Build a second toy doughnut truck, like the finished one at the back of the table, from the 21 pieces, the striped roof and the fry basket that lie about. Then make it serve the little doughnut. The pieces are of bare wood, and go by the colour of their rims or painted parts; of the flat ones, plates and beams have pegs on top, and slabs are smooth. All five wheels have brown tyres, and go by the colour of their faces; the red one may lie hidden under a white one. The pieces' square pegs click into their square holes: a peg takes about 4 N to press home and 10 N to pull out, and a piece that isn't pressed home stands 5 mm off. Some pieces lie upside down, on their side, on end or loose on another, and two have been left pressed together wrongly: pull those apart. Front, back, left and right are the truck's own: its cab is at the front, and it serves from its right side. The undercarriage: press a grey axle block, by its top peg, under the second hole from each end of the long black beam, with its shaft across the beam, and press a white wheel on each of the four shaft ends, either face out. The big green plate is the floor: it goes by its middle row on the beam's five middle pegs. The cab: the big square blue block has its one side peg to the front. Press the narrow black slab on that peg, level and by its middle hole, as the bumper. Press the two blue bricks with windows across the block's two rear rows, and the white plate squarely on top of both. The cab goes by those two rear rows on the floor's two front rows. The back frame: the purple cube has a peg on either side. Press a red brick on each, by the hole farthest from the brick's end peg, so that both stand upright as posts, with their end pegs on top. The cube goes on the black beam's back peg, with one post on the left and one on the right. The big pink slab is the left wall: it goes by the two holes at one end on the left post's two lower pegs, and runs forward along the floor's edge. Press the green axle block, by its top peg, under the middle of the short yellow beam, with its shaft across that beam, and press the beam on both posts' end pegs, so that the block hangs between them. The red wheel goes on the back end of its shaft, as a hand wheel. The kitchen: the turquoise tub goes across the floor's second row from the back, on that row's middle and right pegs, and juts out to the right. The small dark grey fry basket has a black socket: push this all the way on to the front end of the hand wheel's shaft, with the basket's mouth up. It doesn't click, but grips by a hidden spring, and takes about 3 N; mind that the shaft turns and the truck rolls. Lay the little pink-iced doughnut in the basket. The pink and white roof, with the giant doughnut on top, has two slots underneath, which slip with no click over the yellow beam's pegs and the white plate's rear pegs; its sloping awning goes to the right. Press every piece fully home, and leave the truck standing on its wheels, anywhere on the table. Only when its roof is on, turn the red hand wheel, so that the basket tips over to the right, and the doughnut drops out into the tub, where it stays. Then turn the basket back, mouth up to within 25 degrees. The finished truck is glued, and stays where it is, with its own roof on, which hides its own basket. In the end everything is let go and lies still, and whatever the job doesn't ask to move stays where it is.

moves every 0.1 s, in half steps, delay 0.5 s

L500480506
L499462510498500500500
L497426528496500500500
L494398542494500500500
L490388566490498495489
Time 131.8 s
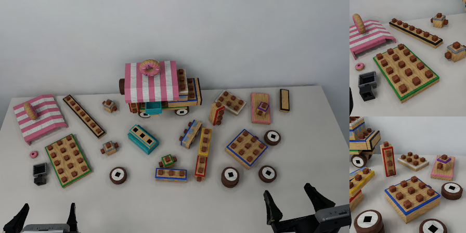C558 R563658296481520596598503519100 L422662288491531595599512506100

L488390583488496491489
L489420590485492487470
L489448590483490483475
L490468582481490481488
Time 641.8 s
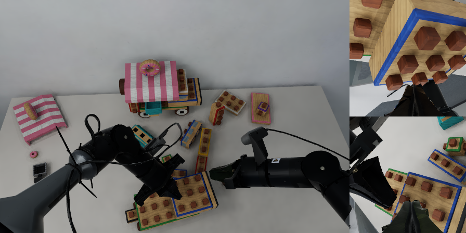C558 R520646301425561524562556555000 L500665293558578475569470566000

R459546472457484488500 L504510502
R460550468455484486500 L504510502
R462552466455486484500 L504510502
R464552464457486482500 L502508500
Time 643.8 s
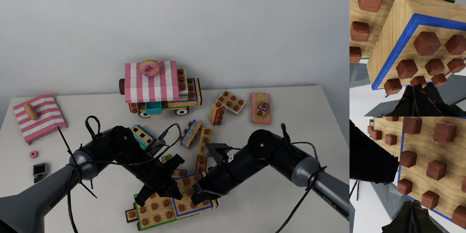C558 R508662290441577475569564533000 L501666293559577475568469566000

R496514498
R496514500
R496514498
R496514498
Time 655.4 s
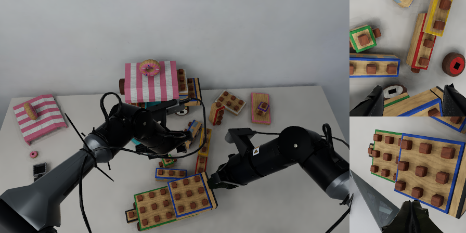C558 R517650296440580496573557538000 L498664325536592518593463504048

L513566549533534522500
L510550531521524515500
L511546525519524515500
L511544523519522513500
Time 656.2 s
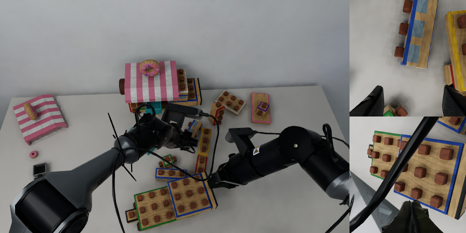C558 R517650297440580497573557538000 L501679340526588539593487467048

L507532510508510504500
L508526508506508502500
L508524508504506502500
L506528508
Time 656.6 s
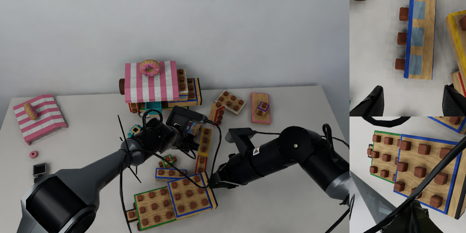C558 R517650296440580497573557538000 L502684343525587543590495457048

L508528508
L508518508
L508510508
L508506508504504498500
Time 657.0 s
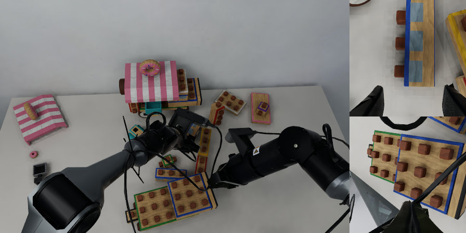C558 R517650296440580497573557538000 L503686344525586544589498454048

L508506508504504498500
L508506508
L506506506
L506506506
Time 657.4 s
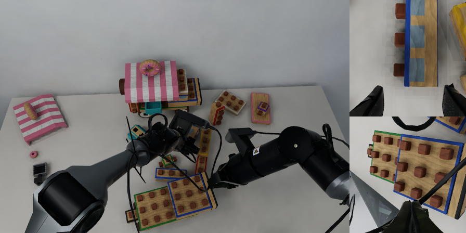C558 R517650296440580497573557538000 L503689344524587543589499454048

L506506506
L506506508
L506506506
L506506506
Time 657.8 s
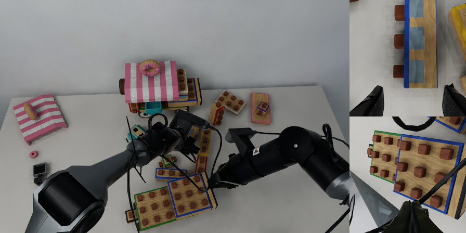C558 R517650296440580497573557538000 L503689345524587543588499453048

L506506506
L506506506
L506506506
L506506506
L506506506
L506506508
L504506506
L502506504
L502504504
L500502502
L500502502
hold
L500504502
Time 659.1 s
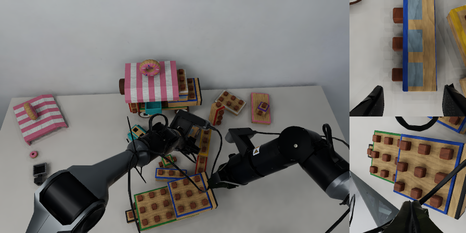C558 R517650296440580497573557538000 L504689345525586544588499452048

hold
R500500498504494496514 L502506504
R500502494508488494508 L504512506
R501502488517478491515 L507522512
R501498484525468489509 L509530517
R503496484529464488519 L511532519
R503494486531462488514 L509532519
R503492488531462486520 L507526516
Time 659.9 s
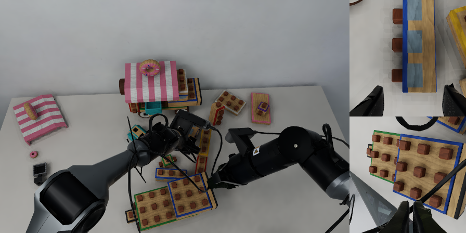C558 R518651296441581496573555541011 L504690345525586544588499452048

R503490490533462486513 L505522516
R502488492533462488508 L503516514
R502488494533460488500 L503510512
R502486496533460488500 L501506510
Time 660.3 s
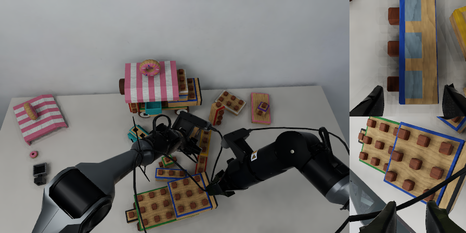C558 R519652293447585497568545559030 L506695347525587543588499452048

R502484498533462488500 L500502508
R504482498533462488500 L498502508502500498460
R502482500533462488500 L498502506502500498460
R502480500533462488500 L498502506502500498460
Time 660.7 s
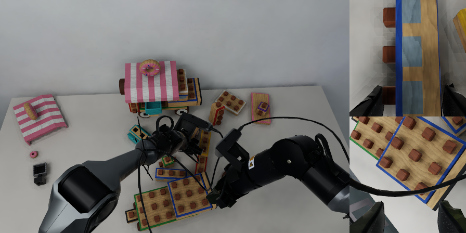C558 R520652291454589500556529578045 L507698348525587543588499452048

R502480502533462490500 L498502504502498500460
R502478502533462490500 L496502504502498500460
R500476504533462490500 L496504504
R500474504533462488500 L494492504
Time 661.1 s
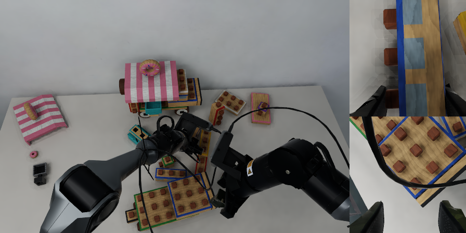C558 R522651290460592505539511591045 L507698349526586544588499452043

R500472506533462488500 L494482502
R500472506533464488500 L488456493
R500470506533464490500 L483432485
R500472506531468490500 L470420470
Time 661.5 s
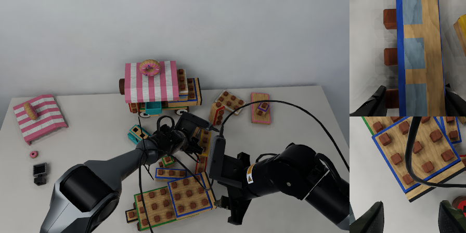C558 R523649289465593512519495598045 L507698349525586544588499452043

R498472506526472491500 L460424456
R498474506524474493500 L453436447
R496478506518482497500 L464460460
R496480506518480495500 L462456468506506502490
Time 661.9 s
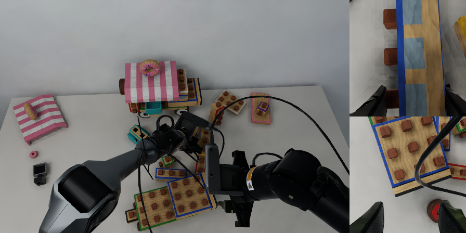C558 R524647290468593520497478597045 L506694349525586545588499452043

R494478506520478493500 L458446470514512505490
R494478506522478493500 L455442472518514505490
R496478506526474493500 L462438490526520507490
R496478506528470492500 L466438504533524512490
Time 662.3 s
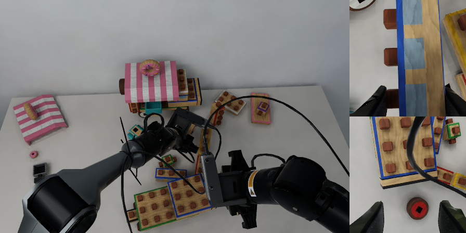C558 R525644291470591527481466592045 L501681342526585546587500451043

R496484506531466488500 L469440510537528516490
R496492504531464484500 L469440510537530516490
R496498504529464484500 L470442508537530518490
R494500502529464484500 L468444504537530520490
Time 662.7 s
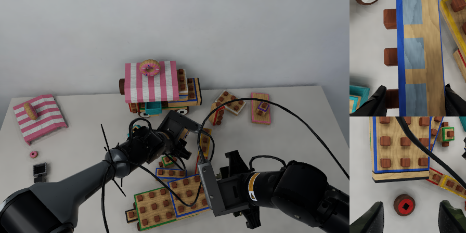C558 R525643291470590532469459586045 L496674337527583549584505445043

R494502502529464484500 L468448500537530522490
R492502502529462484500 L466448496535530524490
R490502499529462484500 L466452492535528526490
R490502499529462484500 L466454490533528526490
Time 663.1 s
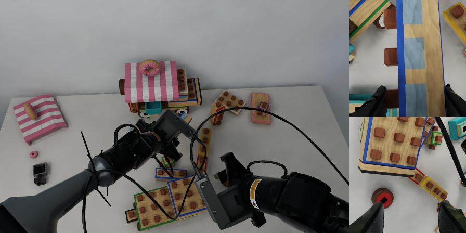C558 R525641292470586540450450570045 L492665338529575559572524435043

R488500497529462484500 L467456488533528528490
R488500497529462484500 L467458488533528528490
R486498495529462486500 L473458487533528526490
R484498495531462486500 L477456485535528526490
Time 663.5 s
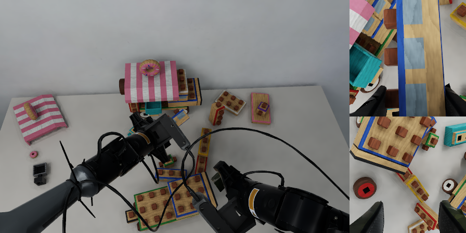C558 R524643293469583547430447547045 L486657338531566568553547430043

R482498495531462486500 L497448486537528516490
R482498493529462486500 L515438487538530506490
R482498491529462486500 L535430488536530492490
R481496489529462486500 L545424486535530484490
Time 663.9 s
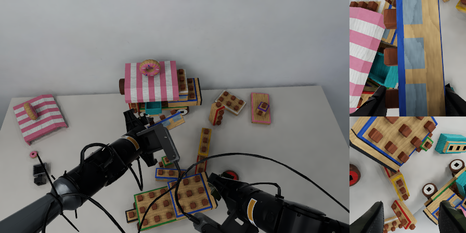C558 R523643292466578552417449523045 L482650336533559573533566432043

R481496489531462486500 L547422480535530480490
R481496487531462486500 L545422474537530480490
R481496485531462486500 L530430466539528490490
R479496485529462486500 L514440461538524498490
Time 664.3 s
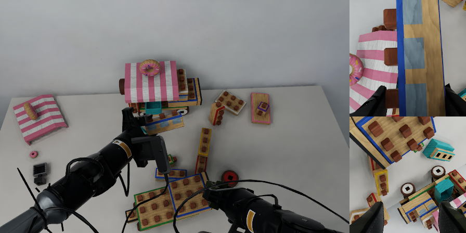C558 R521644292462574556411454501045 L484642334542547577519579442043

R479496483529462488500 L500456456537522512490
R479496481529462488500 L490468453539520520490
R479496477531462488500 L484478453539516524490
R477496477531462488500 L482484453539516526490
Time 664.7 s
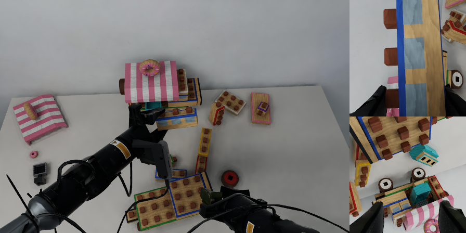C558 R519644290456568558410464475045 L492631331559529575517587454043

R479498477531462488500 L482488453539516528490
R479498475531462488500 L483490451537516528490
R477502483524468491500 L485494449539516528490
R474504491518476493500 L487494449537516526490
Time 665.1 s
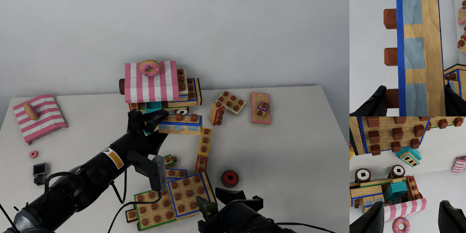C558 R516644288449563558415476452045 L493625324566519572503596472043

R478506499512486497500 L489496447539518524490
R482508507506492498500 L491494443539518524490
R490506507 L493498442539520524490
R492506504 L495500440539520524490
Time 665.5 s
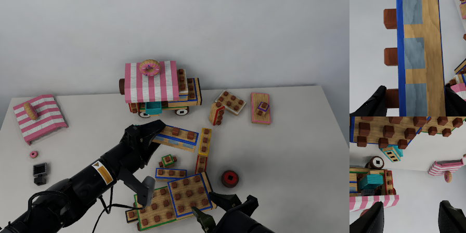C558 R512644284441558556427492432045 L490623315571515569483598496043

R496504502 L503510440535522522490
R498504502 L509520438533526522490
R498504502 L523542449521530519490
R498504502 L532560456509532519490
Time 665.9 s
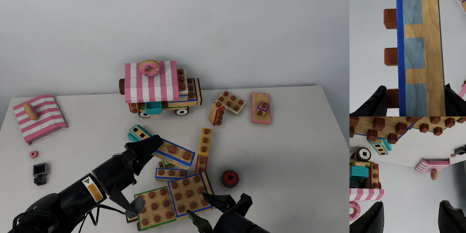C558 R510644285438556555430493429045 L489622307575512565471594516043

R498504502 L532560470501528514490
L531568484487522509490
L530570494480518507490
L526566497478516505490
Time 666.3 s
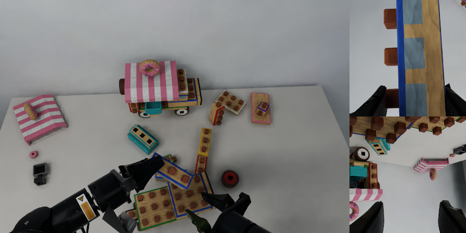C558 R510644285438556555431493428045 L491625298583511555464585538043

L518550499482512503490
L514540497484508501490
L512536499484506499490
L512534499484506499490
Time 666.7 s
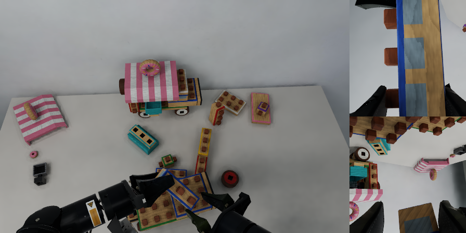C558 R510645285438556555431494428045 L497636294589519541464584540043

L510528499486504499490
L508524498488504497490
L506522500488504497490
L506522500488504497490
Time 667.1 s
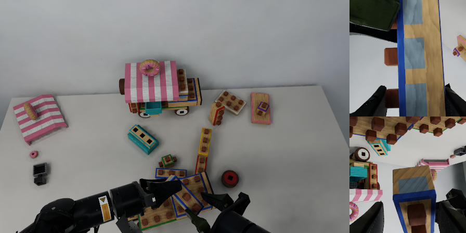C558 R510645285438556555431494428045 L500642293591523535464586536043

L504520500488502497490
L504518500490500499490
L502512500492500500490
L500508502494500498490
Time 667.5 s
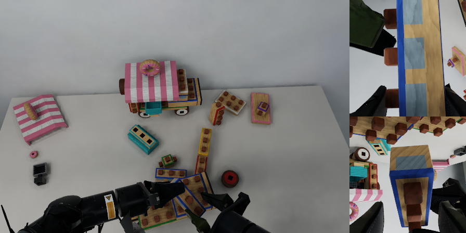C558 R510645285438556555431494428045 L501646293592525531465588533043

L498506502
hold
hold
L498504502
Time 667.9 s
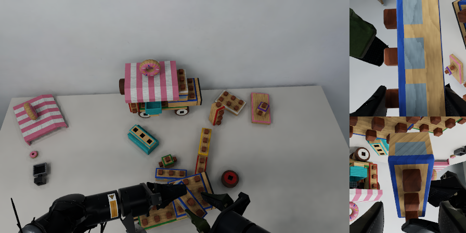C558 R510645285438556555431494428045 L502648293592526529465588531043

L498504502
L498504502
L498504502
L498504502
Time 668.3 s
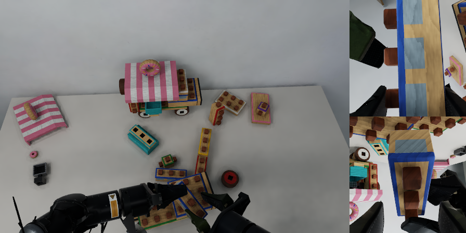C558 R510645285438556555431494428045 L502648293592526528466589531043

hold
hold
hold
hold
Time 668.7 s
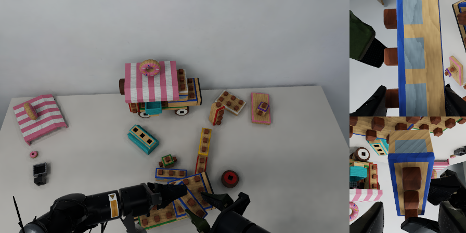C558 R510645285438556555431494428045 L502648293592526528466589530043

hold
hold
R498504502
R494508504500502498500
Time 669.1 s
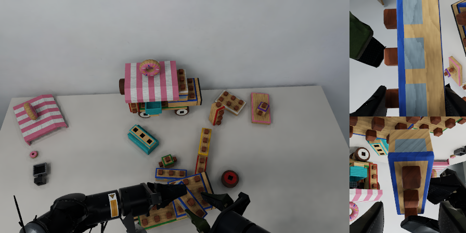C558 R510645285438556555431495428045 L502648293592526528466589529043

R489514509498502496500
R485518513
R487510509498502500500
R486506507
R487504509
R487504511
R487504511
R485506509
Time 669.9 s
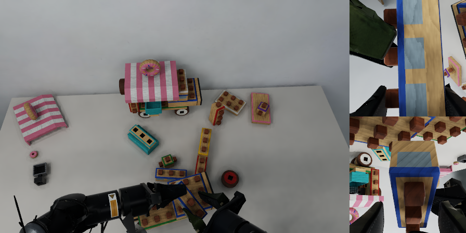C558 R508649287441559555430497429045 L502648293592526528466590529043

R490502507
R492500506
R494500506
R496498504
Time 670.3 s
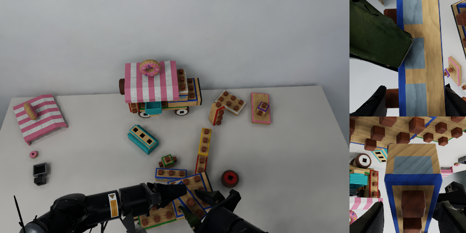C558 R506650288441558556430497429045 L502648293592526528466590529043

R496496502
R498496500500502502460
R498496500500502502460
R498496500500502502470
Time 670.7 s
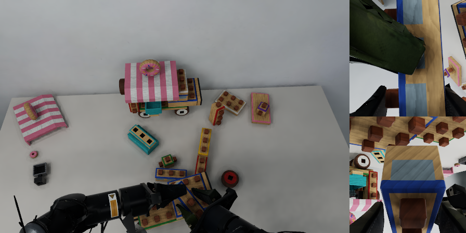C558 R505651290441558556430497429045 L502648293592526528466590529043

R500496502498502502470
R500496502498502502470
R498496500
R498496500
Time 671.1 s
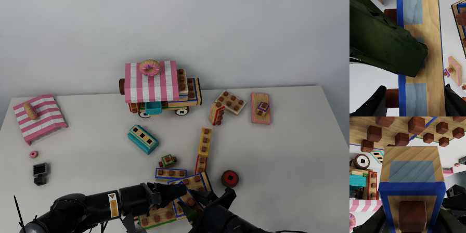C558 R505651290441558556430497429031 L502648293592526529466589529043

R498496500
R498496500
R500496500
R500496500
R498496500
R498496500
R498496500
R498496500
R500496500
R500496500
R498496500
R498496500
R500496500
R500496500
R500496500
R498496500
R498496500
R500496500
R500496500
R500496502
R500496500
R498496500
R500496500
R500496502 L500500500500500500515
R500496502 L500500500500500500515
R500496500 L500500500500500500513
R498496500
R498496500
R498494500
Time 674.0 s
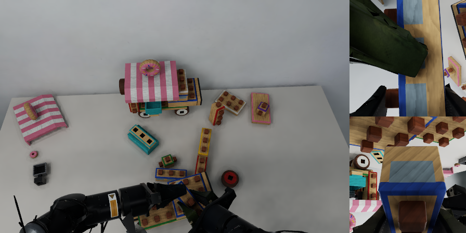C558 R505651290441558555430497429031 L502648293592526528466590529044

R498494500
R498494500
R498494500
R498494500
R498494500
R498494500 L492500498
R500496502 L486500497
L474498491
L467494484
L467492482
L471492482
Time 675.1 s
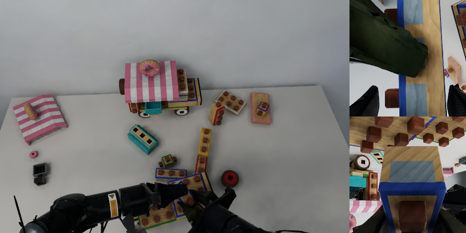C558 R505651290441558555430496429031 L502648293592526529466590528056

L479494483
L483496485
L486488501502496500500
L485478517506490500500
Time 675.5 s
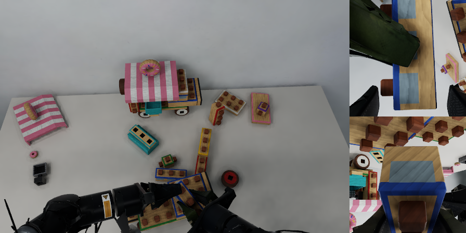C558 R504651290441558555430496429031 L497648293592526530466590528056

L478462539510480499500
L471448557514472499500
L473450557512474499500
L469444556512472497500
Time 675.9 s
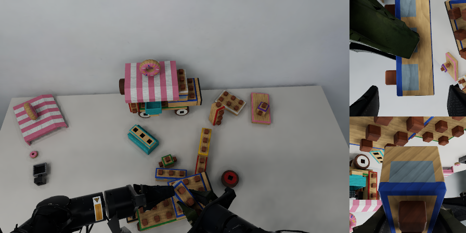C558 R504651290441558555430496429031 L494647292592525530466590528056

L463438556514470495500
L463438554514470495500
L459432552514468493500
L455428550512468493500
